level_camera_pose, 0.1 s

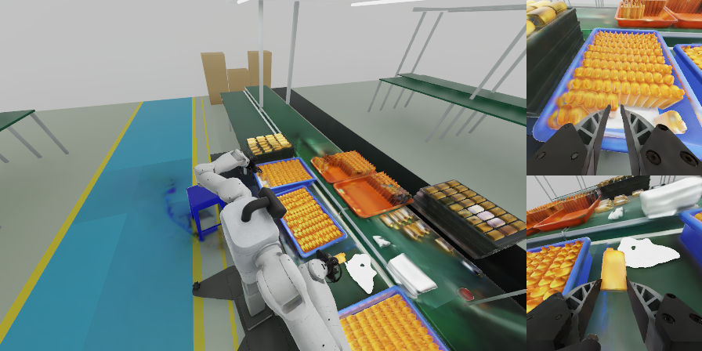R 369 933 377, 68 59 42, 37 22 -90, 40. L -19 905 1068, 66 71 26, 37 -1 -93, 21. Camera 1024, 0 67 75, 100 0 0
R592733344568559542537522410040 L495726517566571526537499407021

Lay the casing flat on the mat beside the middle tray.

R592733344568559542537522410000 L495727517566571526538499407022
